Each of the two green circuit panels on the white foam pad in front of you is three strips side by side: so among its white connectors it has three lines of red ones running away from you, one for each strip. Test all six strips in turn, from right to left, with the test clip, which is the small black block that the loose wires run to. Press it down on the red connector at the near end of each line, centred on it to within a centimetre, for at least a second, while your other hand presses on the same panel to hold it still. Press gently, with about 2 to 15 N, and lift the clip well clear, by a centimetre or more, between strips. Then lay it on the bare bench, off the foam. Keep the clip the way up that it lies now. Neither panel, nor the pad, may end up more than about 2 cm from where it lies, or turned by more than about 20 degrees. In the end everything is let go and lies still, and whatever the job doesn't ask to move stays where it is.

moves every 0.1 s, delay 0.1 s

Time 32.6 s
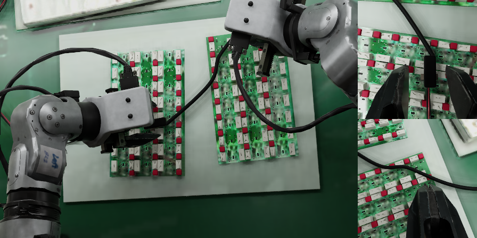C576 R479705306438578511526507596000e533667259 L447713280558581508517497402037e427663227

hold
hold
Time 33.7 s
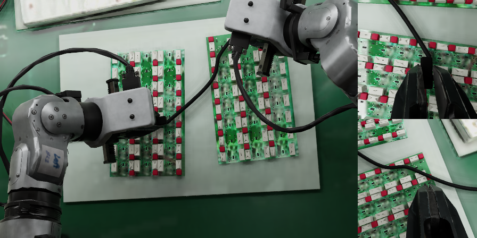C576 R478705307438578511526507596000e532667259 L447713279558581507517497401011e427662227

R496516505 L523478497
R503519501 L540484495500499499491
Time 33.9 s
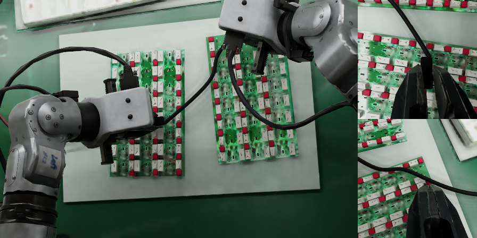C576 R476707307438578510525507597000e530666260 L448710279557582507517497401011e426661226

R509519498 L550492493
R509519495 L550494493500498500491
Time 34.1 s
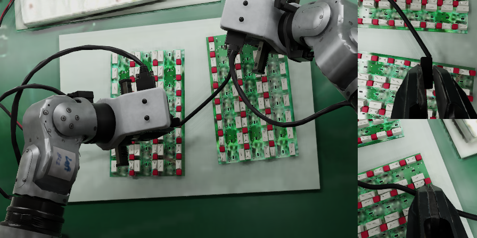C576 R477709308438578511525507596000e529666260 L455707278558581507517497401011e425661225

R507513495 L551498492
R505509497 L551501491500498500491
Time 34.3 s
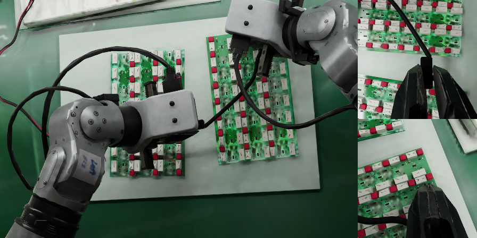C576 R478711307437577511524507597000e530667259 L464707276558581507518496402011e426662225

R505509496498502499500 L550503492
R505509496497502499500 L549505493501498501491
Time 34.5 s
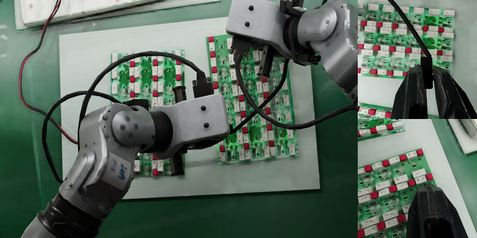C576 R478711307437576511524506597000e530667259 L473707275559580507519495402011e428665227

R505509497497502499500 L539505495
R506509497497502498500 L530505495501498502491
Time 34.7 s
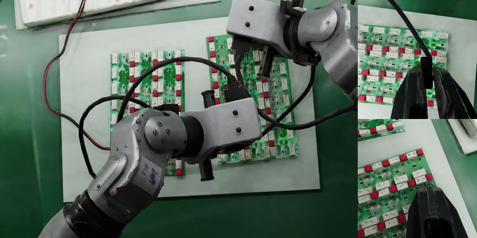C576 R478711307436576511524506597000e530667259 L482708273559580508520495402011e432668229

R505509497498502498500 L515508498e513512502
R505509497498502498500 L508511500
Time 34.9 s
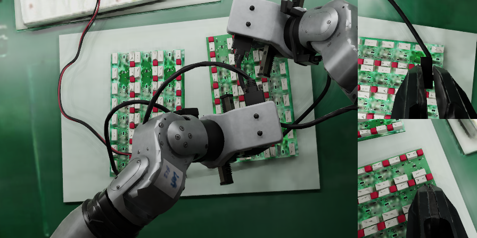C576 R478711307436576511524506597000e530667259 L486709272558581508521495402011e434670230

R505508497498502498500 L501508502
R505508497498502498500 L500503503
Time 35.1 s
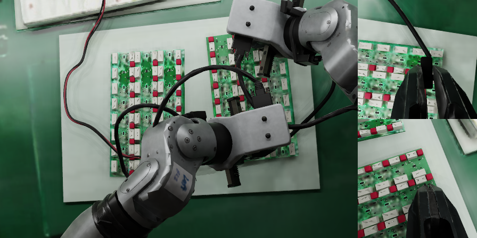C576 R478711307436576511524506597000e530667259 L487711272558581509522495403011e436672230

R505509497498502498500 L503500501
R505509497498501498500 L502500501
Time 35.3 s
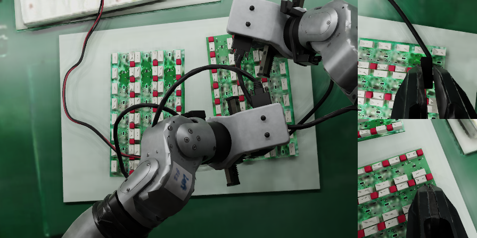C576 R478711307436576511524506597000e530667259 L487711273557581509522496403011e436672230

R505508497498501498500 L503500501
R505508496498502498500 L503500500
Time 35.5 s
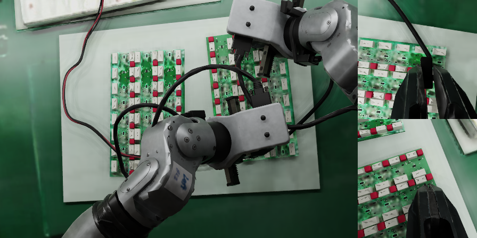C576 R478711307436576511524506597000e530667259 L487711273557581509522496403011e436672230

R505508497497502498500
R505508497498502498500
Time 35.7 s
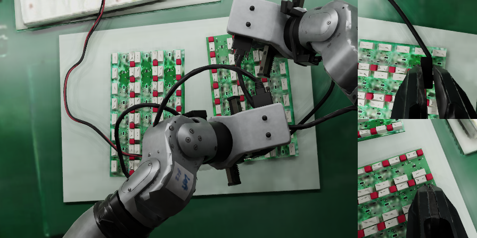C576 R478711307436576511524506597000e530667259 L487711273557581510522496402011e436672230

R505509496497501498500
R505509497498501498500
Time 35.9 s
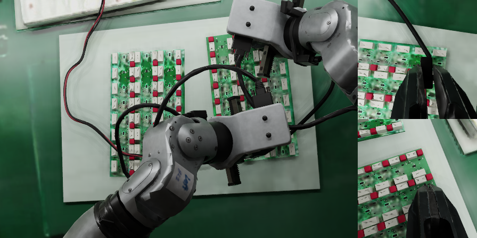C576 R478711307436576511524506597000e530667259 L487711273557581510522496402011e436672230

R505509497498501498500 L500503499
R505509497498502497500 L499506497
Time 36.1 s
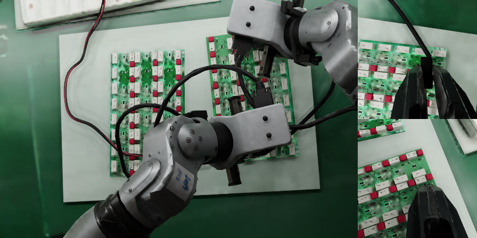C576 R478711307436576511524506597000e530667259 L487711273557581510521496402011e436672230

R505509496497502497500 L497509497
R505508497497502498500 L495510498
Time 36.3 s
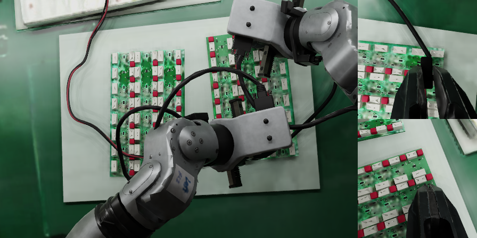C576 R478711307436576511524506597000e530667259 L487712272558581509521496402011e436673229

R505508497498501498500 L495507499
R505508497498501498500 L496505500
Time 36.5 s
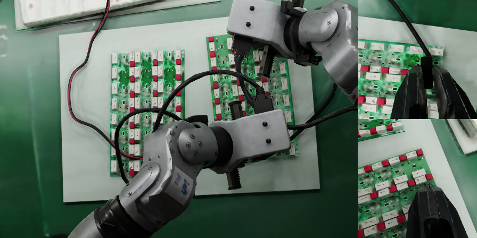C576 R478711307436576511524506597000e530667259 L487713271558581509520497402011e436673228

R505509497498502498500 L496505500
R505508497497502498500 L496505500
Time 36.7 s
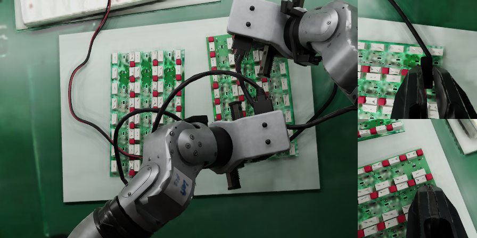C576 R478711307436576511524506597000e530667259 L487713271559580509519497402011e436673228

R505508496497502498500 L496504500
R505509496497502498500 L496504500
R505508497498501498500 L496504500
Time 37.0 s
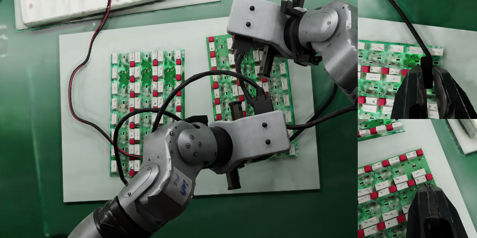C576 R478711307436576511524506597000e530667259 L487713271559580509519497402011e436673228

R505508497498501498500 L496504500
R505509496498501498500 L496504500
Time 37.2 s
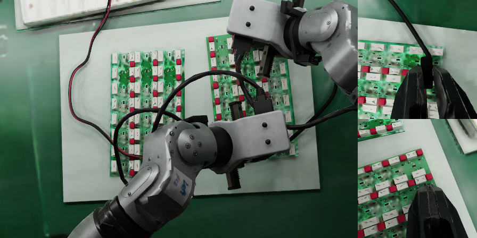C576 R478711307436576511524506597000e530667259 L487713271559580509519497402011e436673228

R505508496498502498500 L496504500
R505508497497502498500 L496504500
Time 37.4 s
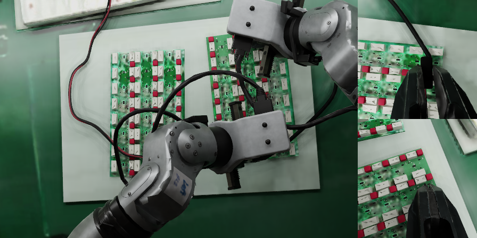C576 R478711307436576511524506597000e530667259 L487713271559580509519497402011e436673228

R505508497497501498500 L496504500
R505509496497501497500 L496504500
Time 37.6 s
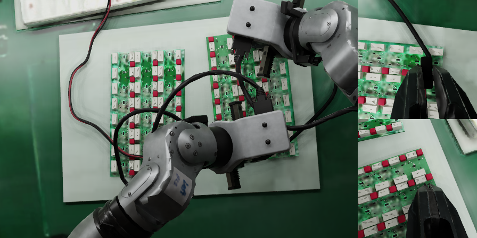C576 R478711307436576512525506597000e530667259 L487713271559580509519497402011e436673228

R505509496498501498500 L496504500
R505508497498502498500 L496504500
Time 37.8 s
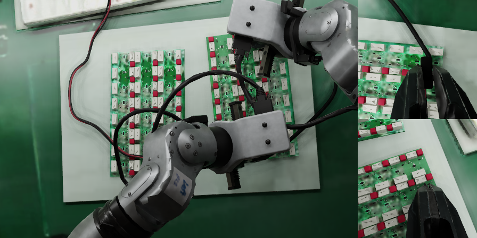C576 R478711307436576511524506597000e530667259 L487713271559580509519497402011e436673228

R505508497498501498500 L496505500
R505508496498501498500 L496504500
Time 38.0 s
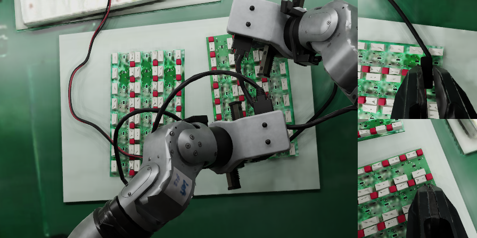C576 R478711307436576511524506597000e530667259 L487713271559580509519497402011e436673228

R505509496498501498500 L496504500
R505508496497501498500 L494491500
R505509496497502498500 L492478500
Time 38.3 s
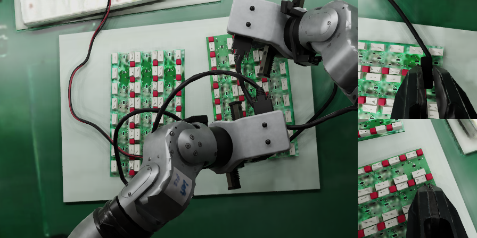C576 R478711307436576511524506597000e530667259 L487713271558581509520497402011e435673228

R505509496497502498500 L486479501
R505508497498501498500 L483485503
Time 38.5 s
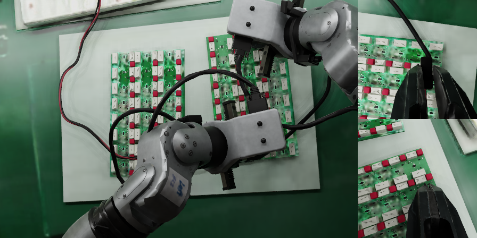C576 R478711307436576511524506597000e530667259 L485710272557582510521497402011e434671228

R505508497498501498500 L481497503
R505509496497501498500 L483502503
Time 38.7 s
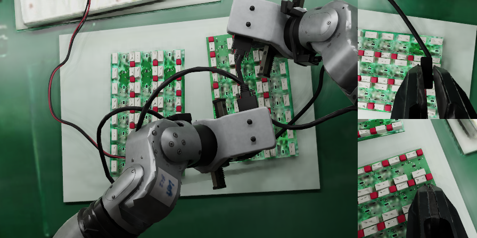C576 R478711307436576511524506597000e530667259 L482708272557582510521497402011e432670228

R505509496497502498500 L490508503
R505509496497502497500 L494511503
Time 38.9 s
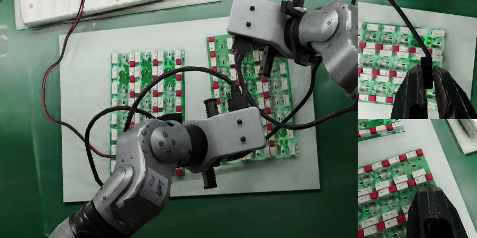C576 R478711307436576511524506597000e530667259 L480709272557582510521497402011e431669227

R505508497498502498500 L496511501
R505508497498501498500 L496510499
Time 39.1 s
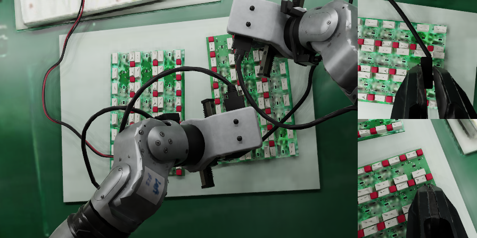C576 R478711307436576511524506597000e530667259 L479711272558581509521496402011e431670226

R504508497498501498500 L495509498
R505509496497501498500 L494509498
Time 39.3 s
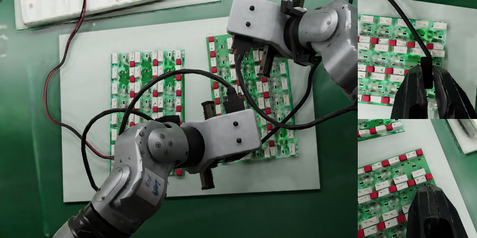C576 R478711307436576511524506597000e530667259 L479712271558581509521496402011e431670225

R505509496497502498500 L495506499
R505509496498502498500 L496503501
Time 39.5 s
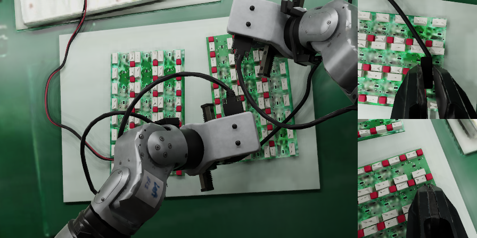C576 R478711307436576511524506597000e530667259 L479713271558581509520497402011e431670224

R505508497498502498500 L496503501
R505508496498501498500 L496503501
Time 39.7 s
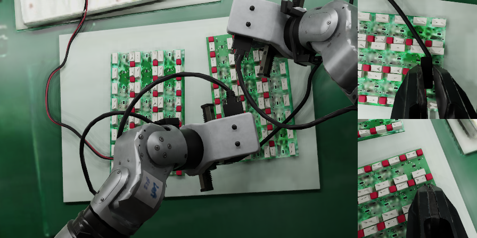C576 R478711307436576511524506597000e530667259 L479713271559580509520497402011e431670224

R505509496497501498500 L496503501
R505509496497501498500 L496503501
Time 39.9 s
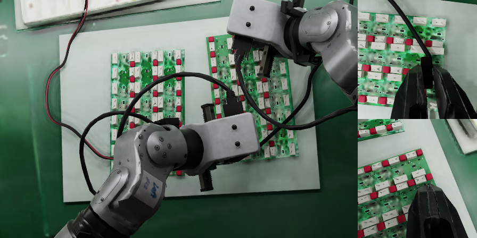C576 R478711307436576512524506597000e530667259 L479713271559580509520497402011e431670224

R505509496497501498500 L496503501
R505508496497502498500 L496503501
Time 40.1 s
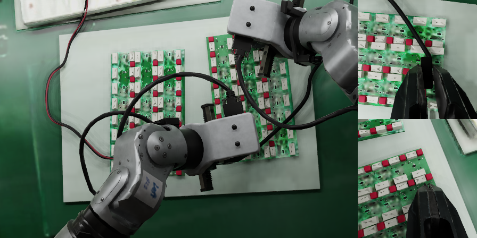C576 R478711307436576511524506597000e530667259 L479713271559580509519497402011e431670224

R505508497497502497500 L496503501
R505508497498502498500 L496503501
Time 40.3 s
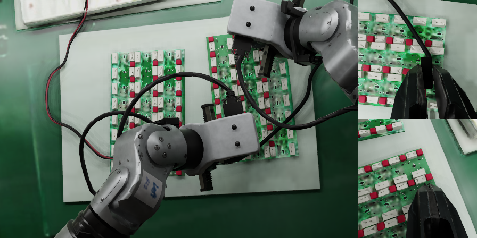C576 R478711307436576511524506597000e530667259 L479713271559580509519497402011e431670224

R505509496498501498500 L496503500
R504508497498501498500 L496503501
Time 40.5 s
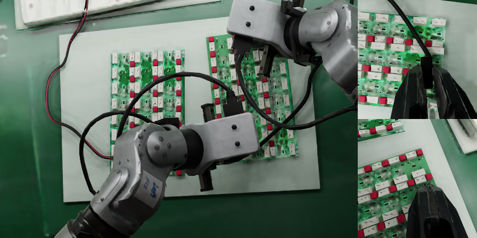C576 R478711307436576511524506597000e530667259 L479713271559580509519497402011e431670224

R505508496497501498500 L496503501
R505509496497501498500 L496503500
R505508496498501498500 L496503500
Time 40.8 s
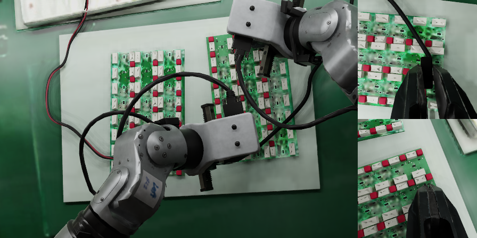C576 R478711307436576511524506597000e530667259 L479713271559580509519497402011e431670224

R505509496498501498500 L496502501
R505508496498502498500 L496503501
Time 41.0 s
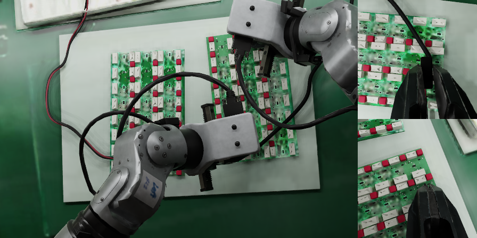C576 R478711307436576511524506597000e530667259 L479713271559580509519497402011e431670224

R505509496497502498500 L496503500
R505509496497501498500 L494490501
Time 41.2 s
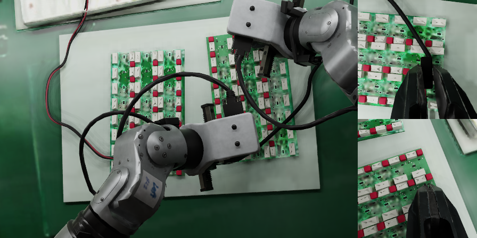C576 R478711307436576512525506597000e530667259 L479713271559580509519497402011e431670224

R505509496497501498500 L493478501
R505509496497501498500 L487478501
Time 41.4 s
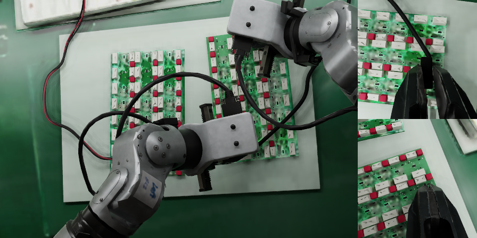C576 R478711307436576512524506597000e530667259 L477712271557581510521497402011e431669224

R505508496497502498500 L485484502
R505508496497502498500 L481496503
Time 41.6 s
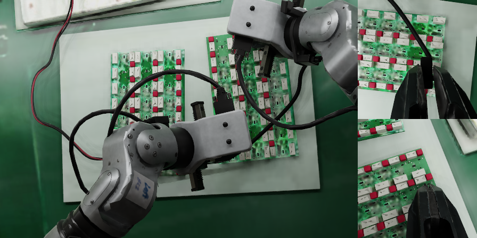C576 R478711307436576511524506597000e530667259 L475709271557582510521497402011e429668224

R505508496497502498500 L483501503
R505509496497501498500 L490506503
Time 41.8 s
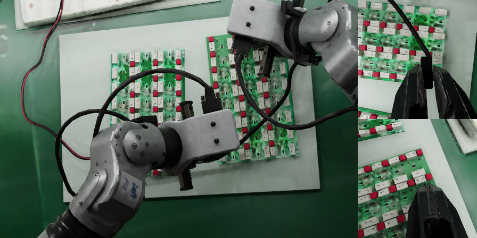C576 R478711307436576512524506597000e530667259 L472709271557582510521497402011e428666223

R504508497498501498500 L495509502
R504508497498501498500 L497510500
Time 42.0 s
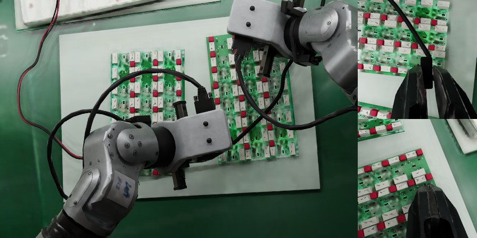C576 R478711307436576512524506597000e530667259 L470710271557581510521497402011e427666222

R504508497498501498500 L496510498
R504507496498501498500 L496508498
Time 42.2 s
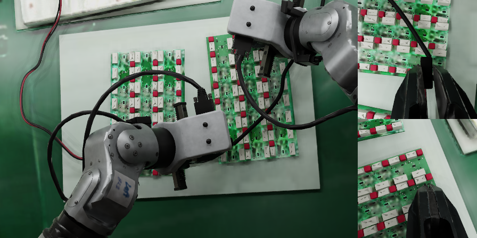C576 R478711307436576511524506597000e530667259 L470712271558581509521496402011e428667221

R504507496498501498500 L496507498
R504507497498501498500 L497505499
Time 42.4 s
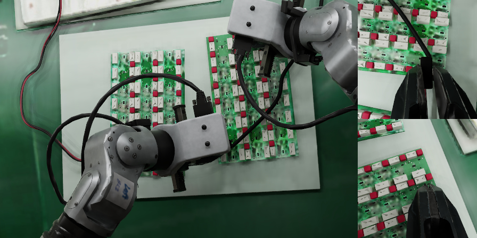C576 R478711307436576512524506597000e530667259 L470713271558581509521496402011e428667221

R504507497498501498500 L498503499
R504508496498501498500 L498503499
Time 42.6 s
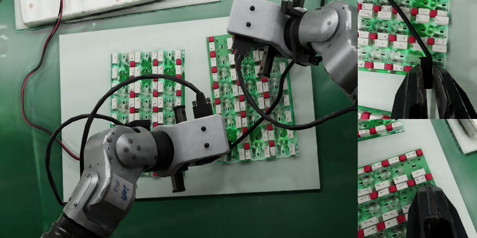C576 R478711307436576512524506597000e530667259 L470713271558581509520497402011e428667220

R504507496498501498500 L498503499
R504507496498501498500 L498502499
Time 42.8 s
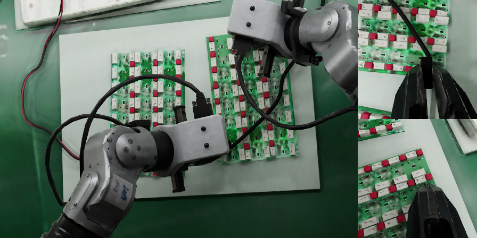C576 R478711307436576512524506597000e530667259 L470713271558581510520497402011e428667220

R504507496497501498500 L498502499
R504507497497501498500 L498502499
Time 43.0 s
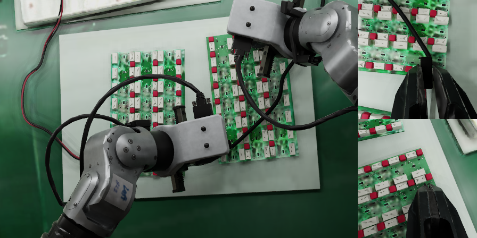C576 R478711307436576512525506597000e530667259 L470713271558581510520497402011e428667220

R504507497497501498500 L498502499
R504508497 L498502499
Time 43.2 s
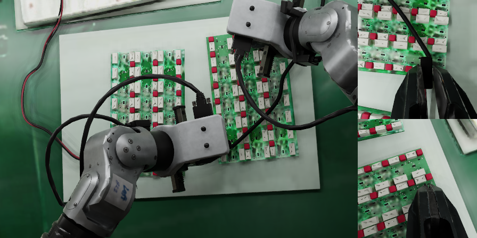C576 R478711307436576512524506597000e530667259 L470713271558581510520497402011e428667220

R504508496 L498502499
R504507496 L498502499
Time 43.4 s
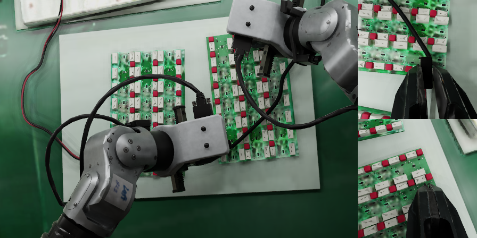C576 R478711307436576511524506597000e530667259 L470713271558581510520497402011e428667220

R504507496 L498502499
R504507496 L498502499
